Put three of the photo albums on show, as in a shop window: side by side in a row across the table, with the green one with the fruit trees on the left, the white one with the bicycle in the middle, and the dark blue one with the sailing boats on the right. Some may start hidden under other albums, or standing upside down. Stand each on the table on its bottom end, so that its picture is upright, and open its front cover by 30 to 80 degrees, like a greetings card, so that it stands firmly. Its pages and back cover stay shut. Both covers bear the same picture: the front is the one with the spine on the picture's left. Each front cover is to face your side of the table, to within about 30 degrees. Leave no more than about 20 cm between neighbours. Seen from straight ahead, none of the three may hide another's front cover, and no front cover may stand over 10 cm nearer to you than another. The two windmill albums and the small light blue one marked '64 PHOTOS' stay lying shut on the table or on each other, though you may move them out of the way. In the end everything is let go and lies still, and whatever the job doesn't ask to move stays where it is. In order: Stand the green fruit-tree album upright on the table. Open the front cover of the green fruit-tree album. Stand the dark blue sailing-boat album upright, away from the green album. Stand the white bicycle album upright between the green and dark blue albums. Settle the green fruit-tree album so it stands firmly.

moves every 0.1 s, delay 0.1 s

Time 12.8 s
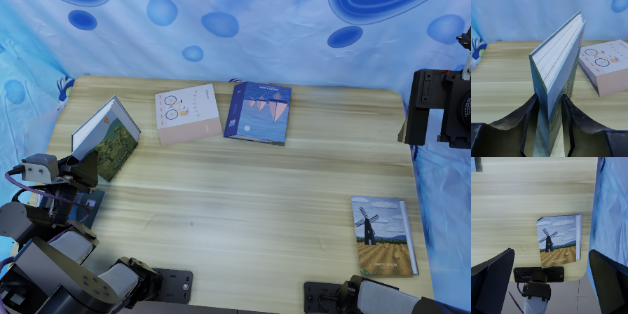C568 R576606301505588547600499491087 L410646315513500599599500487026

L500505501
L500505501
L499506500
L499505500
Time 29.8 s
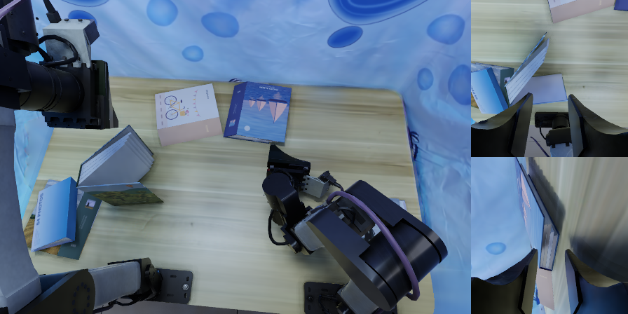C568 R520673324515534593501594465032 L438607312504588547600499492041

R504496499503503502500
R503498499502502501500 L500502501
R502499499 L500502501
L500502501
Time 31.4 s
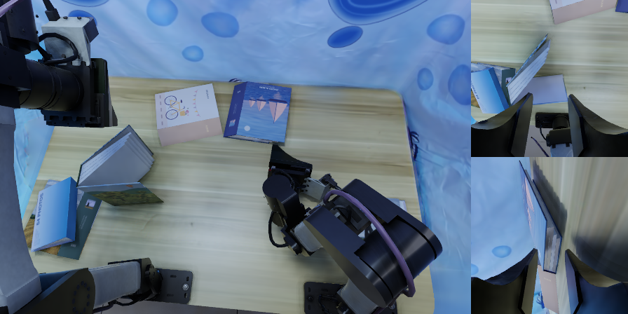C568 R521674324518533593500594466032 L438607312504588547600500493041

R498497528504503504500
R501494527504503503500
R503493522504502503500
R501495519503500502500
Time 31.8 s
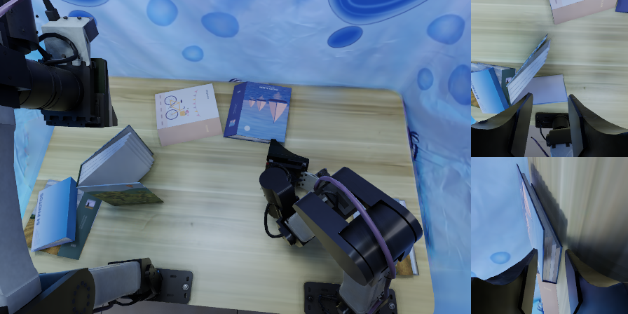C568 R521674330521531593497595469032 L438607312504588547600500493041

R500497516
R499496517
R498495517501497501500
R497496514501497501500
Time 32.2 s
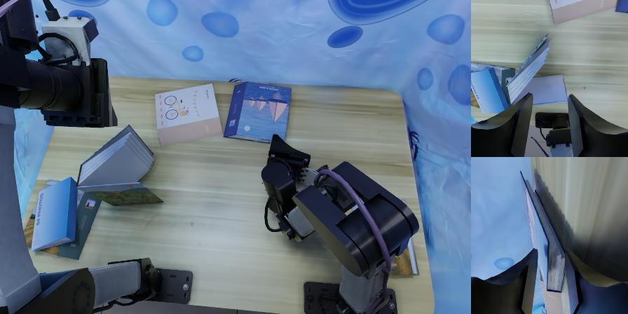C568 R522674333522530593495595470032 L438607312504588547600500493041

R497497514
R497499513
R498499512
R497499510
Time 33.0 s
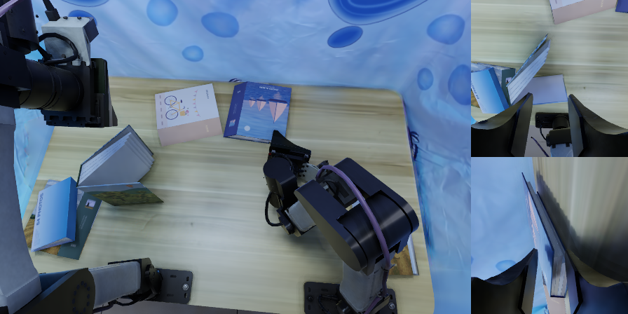C568 R522674335521530593495595470032 L438607312504588547600500493041

R497498506
R497498504
R497498503
R499498502
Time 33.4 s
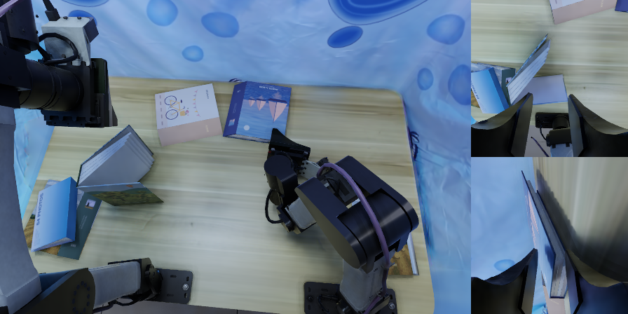C568 R521674336519531593496595470032 L438607312504588547600500493041

R500498501
R501498501
R501498501
R500498501
R500498501
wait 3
R501499500500501500468
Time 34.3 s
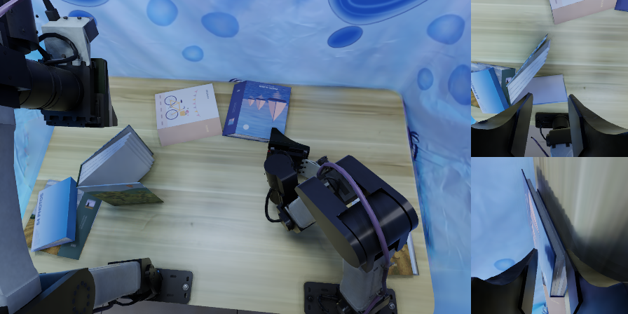C568 R521674337519530593496595470032 L438607312504588547600500493041

R501499500500501500468
R501499500500501500483
R503504497499501499485
R503504496498501499486
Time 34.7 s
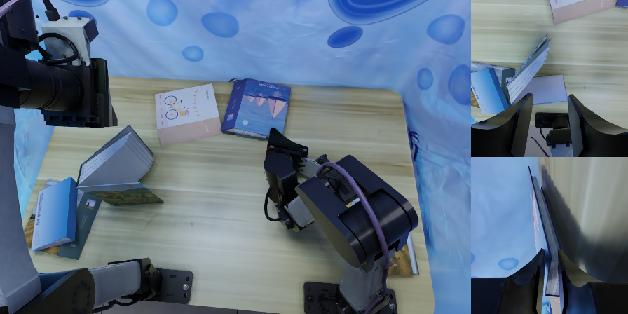C568 R521673338518529594495596472014 L438607312504588547600500493041

R503504496498501499487
R503505496498501499487
R503505496
R503505496
R503504496
R503504496
R503504496
R503503497
R504494498496501500490
R504486499494501501490
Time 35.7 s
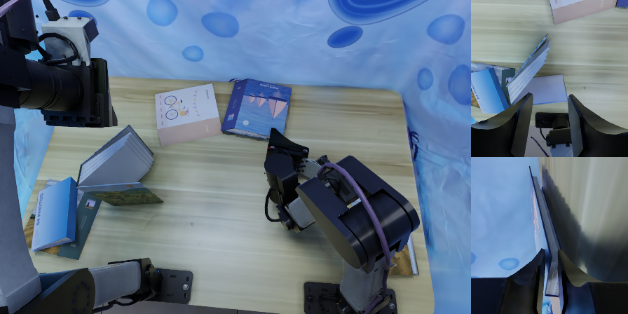C568 R521671337519530593495595470014 L438607312504588547600500493041

R505473502491501503490
R506466505489501505490
R506462510486500507490
R505463514484499508489
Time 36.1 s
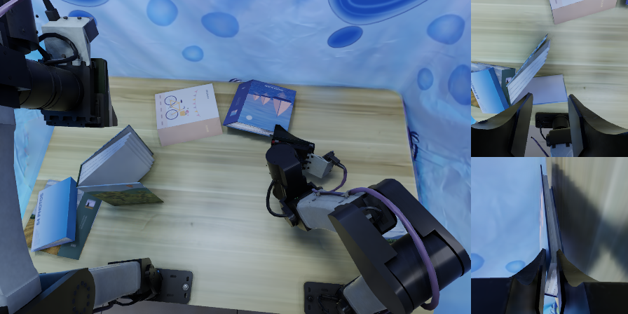C568 R524662337521538590492593463010 L438607312504588547600500493041

R504468514480498508491
R501467515479497509491
R501467516477497510491
R502467516476497511491
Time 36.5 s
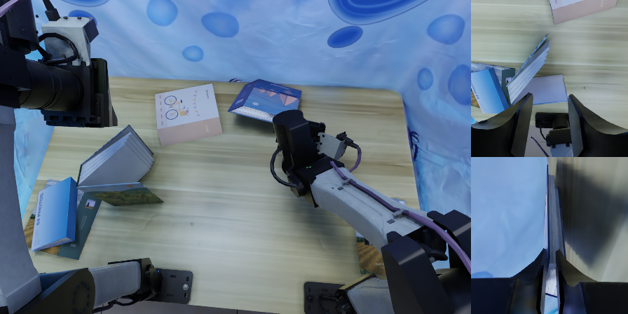C568 R528654342521558579488582444010 L438607312504588547600500493041

R503468516474497511491
R502472518473496512491
R499478520473496513491
R498482519473496514491
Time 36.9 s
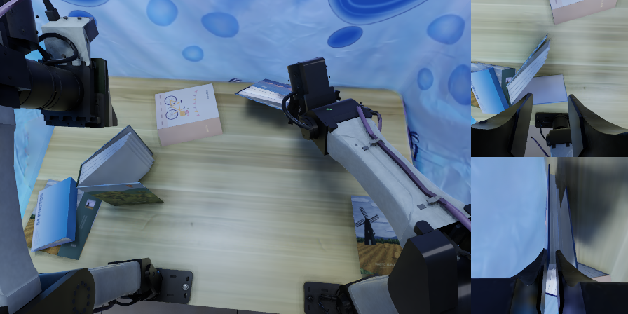C568 R533644349519580557481560422009 L438607312504588547600500493041

R496482510474493511491
R494482501476490509491
R487478478478481502491
R482474460480473497491
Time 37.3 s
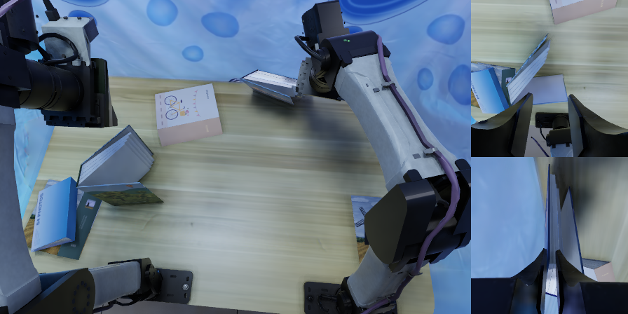C568 R536638350516591537485539409009 L438607312504588547600500493041

R478472445482466493491
R476471440484462491491
R475472438487458491491
R479469434489456491492
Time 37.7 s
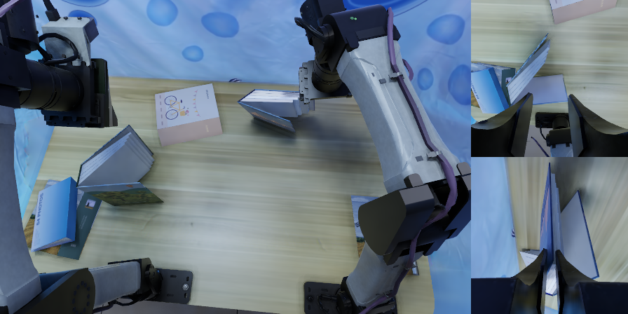C568 R531633334516595526517523404009 L438607312504588547600500493041

R490473430489454491492
R499478433490455492492
R506485441491457492492
R507489447493459492492
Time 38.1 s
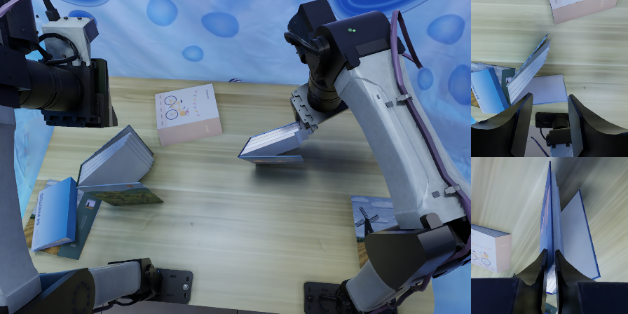C568 R532630316517597519550508414008 L438607312504588547600500493041

R504492460496466493492
R502492471499473495492
R500491486501482498492
R498491495502488500492
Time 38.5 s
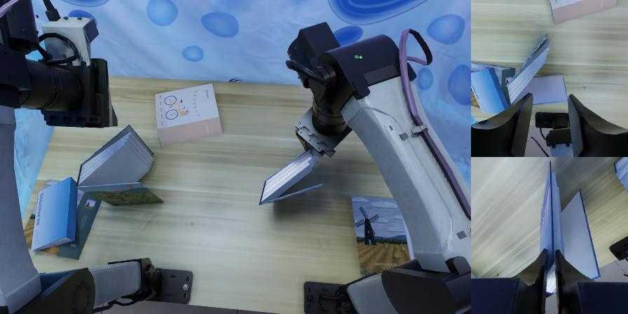C568 R535630304520596517571498429008 L438607312504588547600500493041

R496491500503492502492
R495491500503493502492
R494491501503494503493
R494491501503495503493
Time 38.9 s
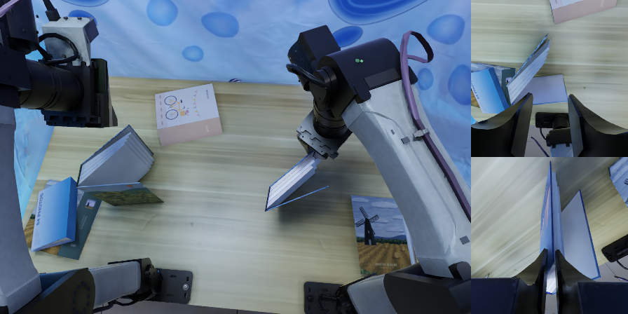C568 R535630304521596517573496432008 L438607312504588547600500493041

R494491501503496503493
R494492502503497503492
R495493503503498503492
R495495503502499503493
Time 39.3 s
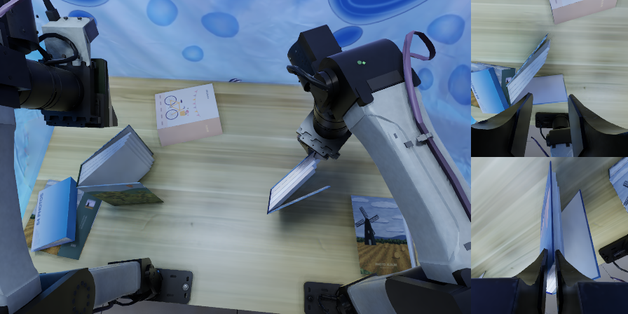C568 R535628304520596520576498435008 L438607312504588547600500493041

R496497503502500503492
R496498502
R497499502
R498500501
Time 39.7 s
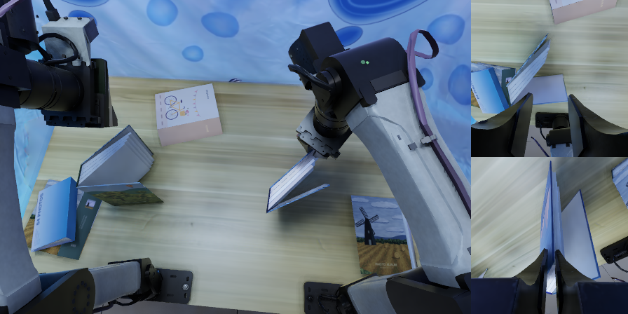C568 R534628304518596521576500435008 L438607312504588547600500493041

hold
hold
hold
hold
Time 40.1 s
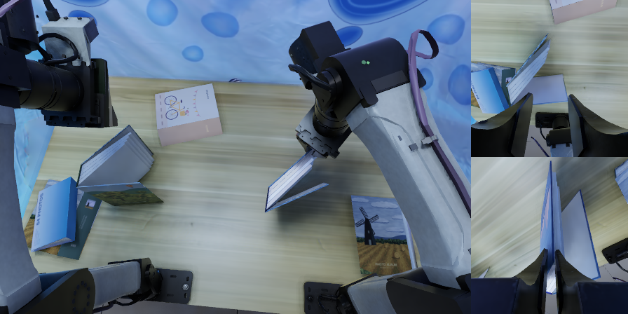C568 R534627304517596522576501435008 L438607312504588547600500493041

hold
R504503497500499500493
R508505494501497501493
R519505486506493506493
R528504480510489511493
R537500480515487516493
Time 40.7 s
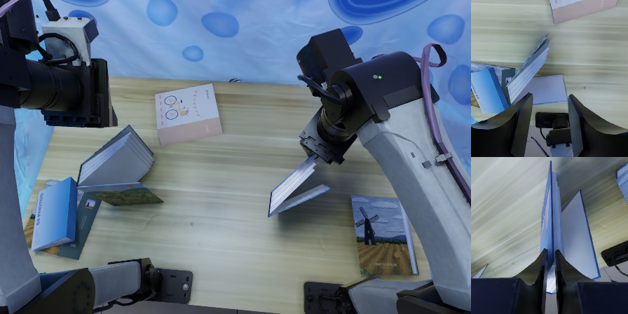C568 R541628298509596528578510438008 L438607312504588547600500493041

R537496484520484520493
R531500492522482521493
R525505497521479521493
R510505502518479515493
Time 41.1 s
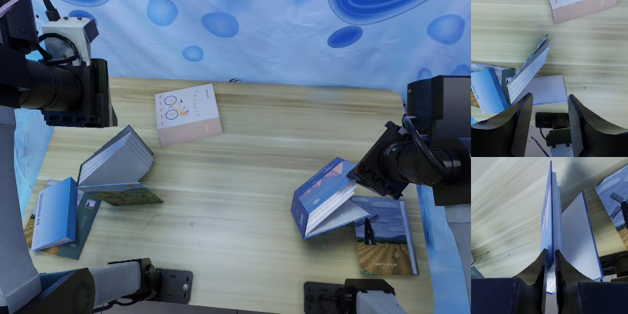C568 R554627290492590543577533445008 L438607312504588547600500493041

R498501505516481510493
R487495505514484504493
R485492504511490501493
R486492503508495498493
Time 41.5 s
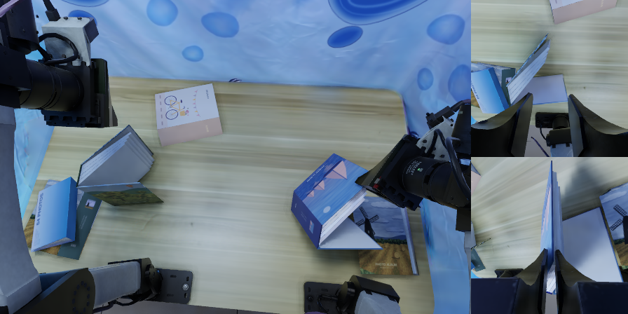C568 R554627289482583552581543460008 L438607312504588547600500493041

R486495503506497497493
R489497506502500495493
R492498511499503494493
R492500525491505492493
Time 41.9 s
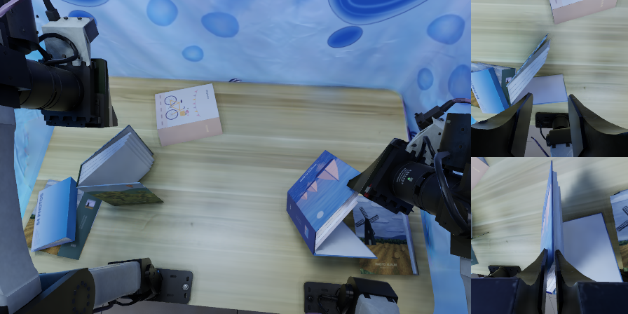C568 R548625287481582554586540468008 L438607312504588547600500493041

R491499538485506490493
R490506550478507488493
R489517553472508486493
R490527547469509485493
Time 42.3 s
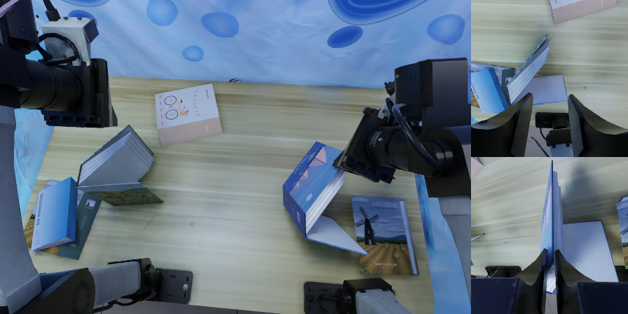C568 R541624304490593536590523463008 L438607312504588547600500493041

R491531541469508484493
R496534526473507486493
R500535514476506488493
R506530498481505490493
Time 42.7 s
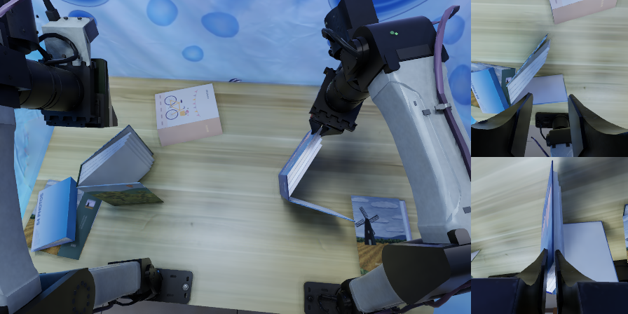C568 R537631317500598518590508458008 L438607312504588547600500493041

R508525493486504493493
R508521491490503494493
R507520492491503495493
R507519492491503495493
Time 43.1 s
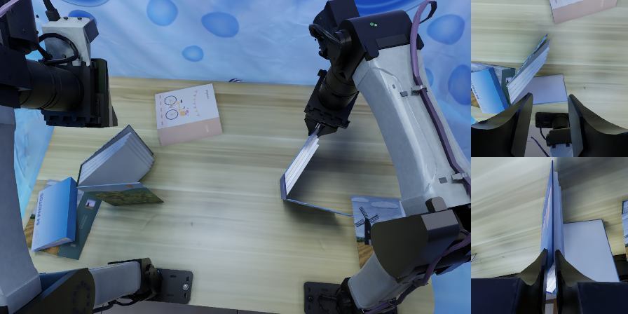C568 R537634317502599514590504456008 L438607312504588547600500493041

R507519492491503495493
R507519492491502495493
R507519492491502495493
R507519492491502495493
R506518492491502495493
R506518492491502496493
R506518491491502496493
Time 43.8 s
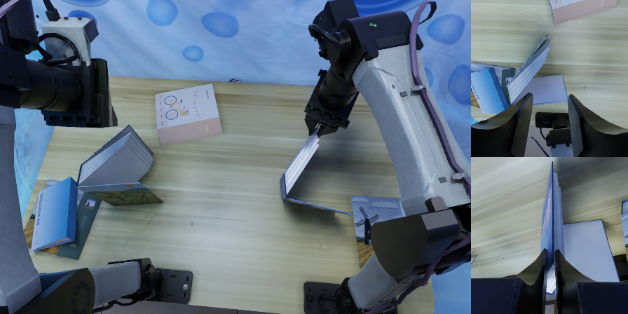C568 R537634317503599514590504456008 L438607312504588547600500493041

R505516492491501497493
R504513493492501497493
R503509495492500499493
R502505497492500500493
R502508496489500501493
R502511495487499502493
R502517491484499502493
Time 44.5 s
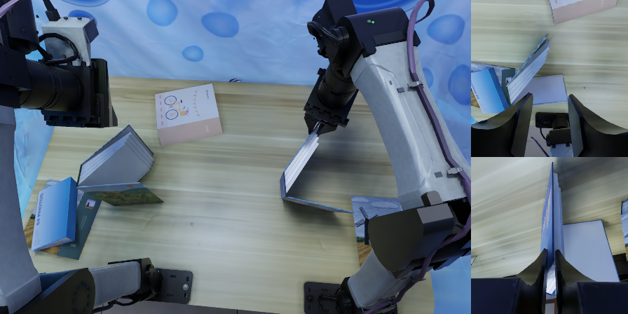C568 R537635318503599511590502455008 L438607312504588547600500493041

R503520489482499503493
R503522487482499503493
R503522485483498502493
R501519484484498501493
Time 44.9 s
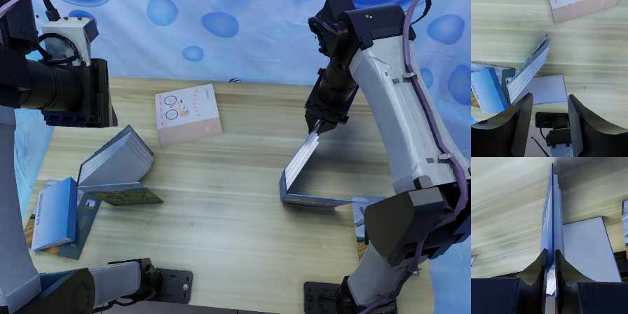C568 R538637319501600506589501455008 L438607312504588547600500493041

R501515485486498501493
R502514485487498501493
R502513486488498501493
R502512486488499501493
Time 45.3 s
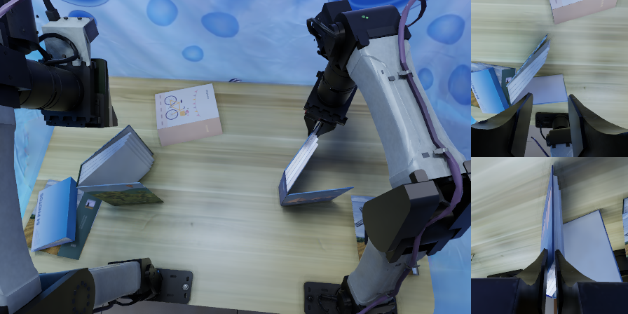C568 R538639318501600502590500456008 L438607312504588547600500493041

R502510488490499501493
R502506490493500500493
R502502492495500500493
R502500493496500499493
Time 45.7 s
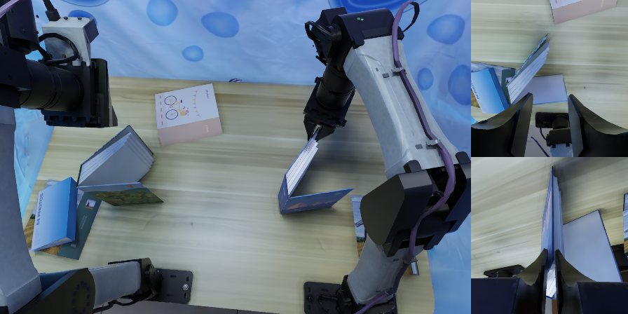C568 R538641317500600497590499456008 L438607312504588547600500493041

R502499494497500499493
R501499494497500499493
R501499494497500499493
R501499494497500499493
R501499494497500499493
R501499494497500499493
R501499494497500499493
R501499494497500499493
R501499494
R501499493
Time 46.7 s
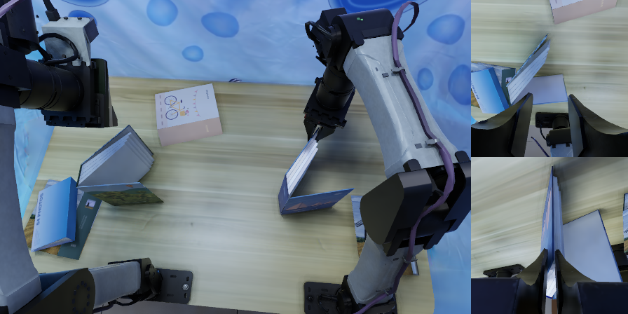C568 R538641317500600496590499456008 L438607312504588547600500493041

R502499493
R502499493
R501499493
R501499493
R501499493
R501499493
R501499493497500500535 L499505506500496499460
R501499493497500500535 L497511512500491497460
R501496494500500499527 L494524527499480493477
R501494496503500497500 L491533541499470490500
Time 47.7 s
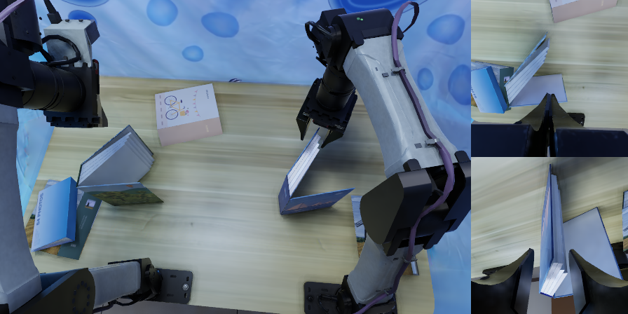C568 R538641315500600494590497456042 L438612314503590544600496501000

R501482500512500493500 L490540553500461487500
R502468504523500489500 L490540558502456486500
R495453513530498490500 L492537558504453485500
R489443525536498493500 L492535558505452484500
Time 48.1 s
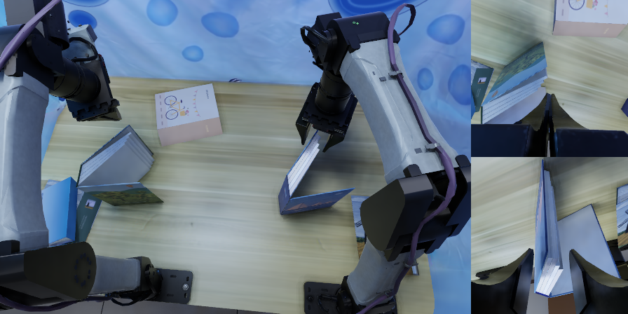C568 R538637312507600499591493459042 L436625327499592539593486534000

R473457544532504504500 L492536556504451483500
R460473557528510513500 L492538554504451483500
R446500562522519519500 L492540551503451482500
R434524566517526525500 L492540549503451482500
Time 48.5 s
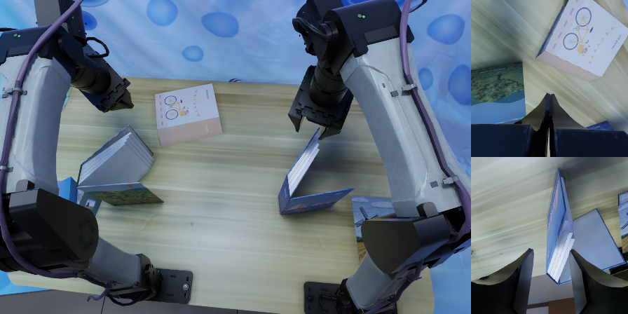C568 R532629316506599514589501455042 L435638341496593537566475571000

R424540570516532527500 L491541546503451482500
R420545574517536529500 L491543544503451482500
R419544578518540528500 L492545539502452482500
R419542581518543527500 L492546536501453481500
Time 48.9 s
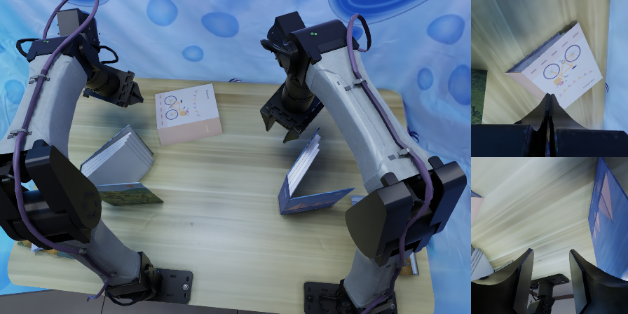C568 R513649324496600509567509426042 L433654353496594533518468593000

R420537583518543525500 L493538529501461484500
R422534582517543523500 L495530523502469486500
R434520574517536520500 L498516516503480490500
R444505570518529519500 L499508512503488493500
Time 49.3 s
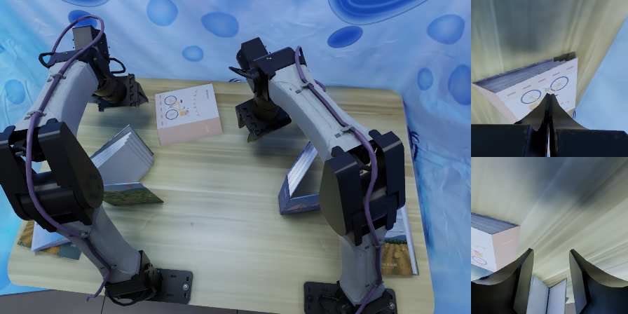C568 R499667333494599508539510408042 L432663357496595531489469594000

R458487562520520517500 L500504509502493495500
R467478554521513515500 L500504506501496496500
R472478546520507513500 L501505504501497497500
R474479543519504512500 L500504504501498497500
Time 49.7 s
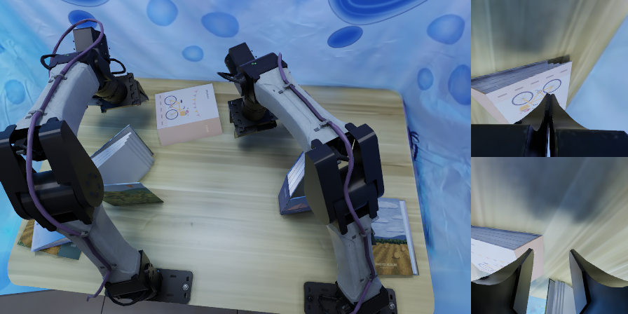C568 R495668338492599511525513404042 L431663359497595532484468593000

R474479542519503512500 L500504503
R474479542519502512500 L500504501
R476482538518502511500 L501502500
R478485534516501509500
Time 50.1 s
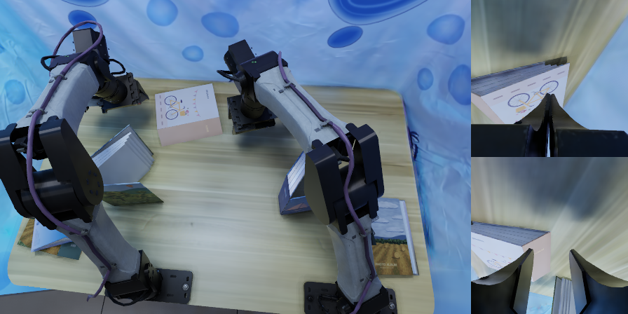C568 R493666341490598515522517404042 L431664360498594533482467593000

R482488529514500508500
R485489526512500507500
R489492522510500505500
R492494518509500504500
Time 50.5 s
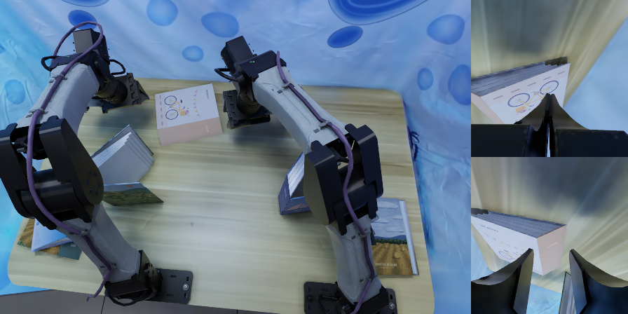C568 R489664345485596523520525405042 L431664360499594533482467593000

R494496514507500503500
R496498510505500502500
R499500505
hold
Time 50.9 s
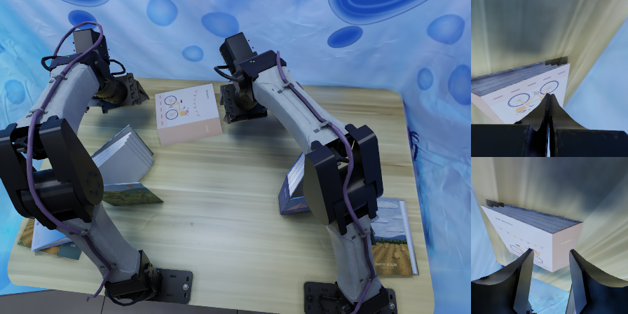C568 R488663348483594528519531407042 L431664360499594533482467593000

R502502499
R502503498
R503503497
R503503497
R502502497
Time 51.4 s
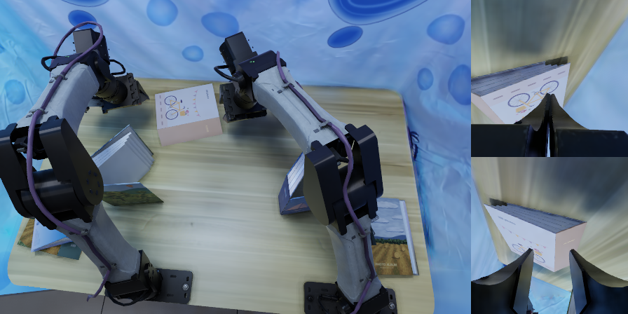C568 R488664348483595528519531407042 L431664360499594533482467593000

hold
hold
hold
hold
R501504500500500500460 L499506500
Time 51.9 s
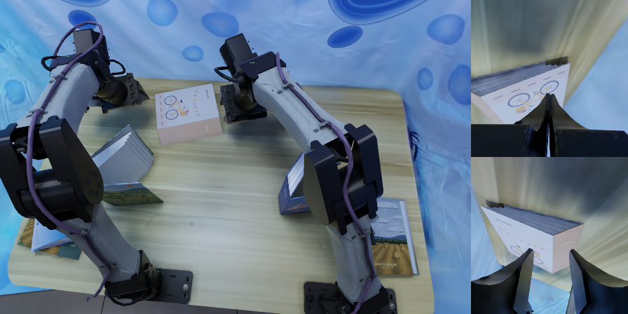C568 R488664348483595527519530407033 L431664359499594533482467593000

R501510500500500500460 L498512500
R501519501500500500477 L497523501
R500524503 L496530503
R499527505 L495535505501499501500
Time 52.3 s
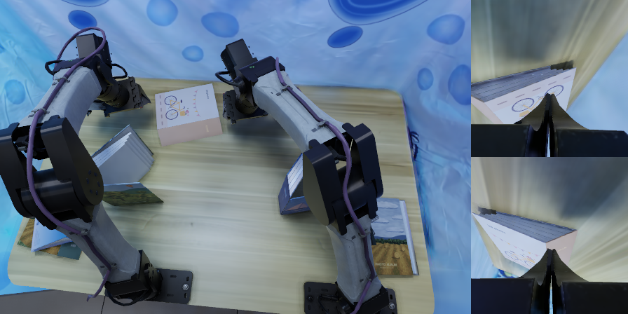C568 R489670346484595526520529406000 L432671358499595531482469593000

R498529506 L495536506
R492523507 L500524509
R488517505 L505513511503499501500
R484509502502499501500 L506504513503499501500
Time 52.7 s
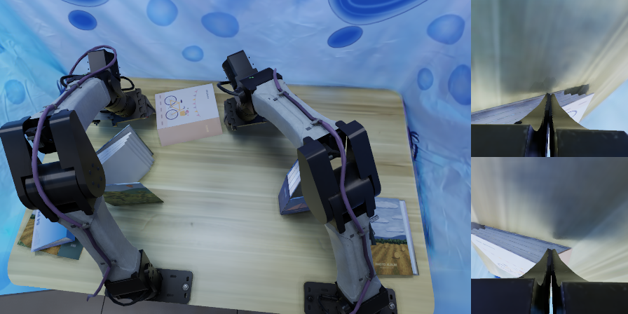C568 R488676347483595526520529406000 L432678358499595531481469593000

R483504498 L506501513503498500500
R480503489501496500500 L505502518502496500500
R477503481501494500500 L503501526501494499500
R470503474501492500500 L505498534502493498500
